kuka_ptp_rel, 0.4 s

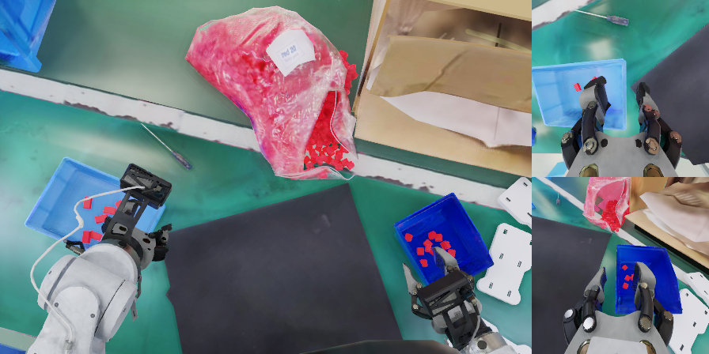R joints -136 -92 108 -117 -99 -26 -12, 258 -265 71, 92 22 -33, 27 -96 12, 47. L joints 82 -69 -66 -110 76 -10 -66, 408 148 64, 50 -23 -84, -60 -79 -14, 46. Camera 201 -2 1025, 25 -5 -97, -20 -98 0

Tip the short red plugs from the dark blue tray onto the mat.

R: PTP_REL {A1 1.21, A2 0.46, A3 -0.40, A4 2.85, A5 -0.82, A6 0.67, A7 -1.58}
R: GRIP(46.1)
L: PTP_REL {A1 0.47, A2 -0.04, A3 0.52, A4 1.96, A5 0.82, A6 0.00, A7 2.42}
L: GRIP(45.6)
